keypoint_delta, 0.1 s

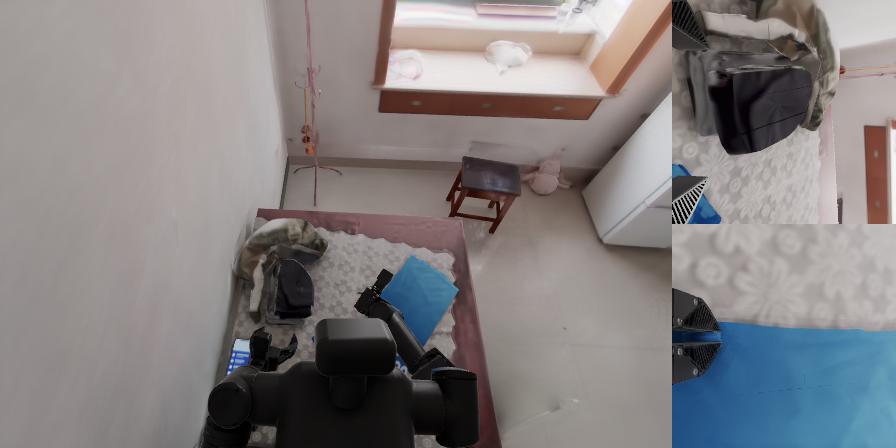R 194 1436 578, 27 91 33, 79 -1 -61, 9. L -177 1261 401, 18 56 81, 98 -1 -22, 103. Camera 1466, 1 83 56, 100 -1 0

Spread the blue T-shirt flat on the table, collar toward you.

R501498502506499496492499507
